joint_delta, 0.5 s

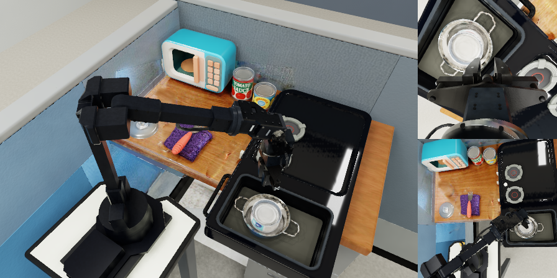R joints -50 4 15 2 70 -3, 200 -230 123, 2 -2 -100, 74 67 0, 18. Camera -173 -325 656, 56 36 -75, 54 -84 0

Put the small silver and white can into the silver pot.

done
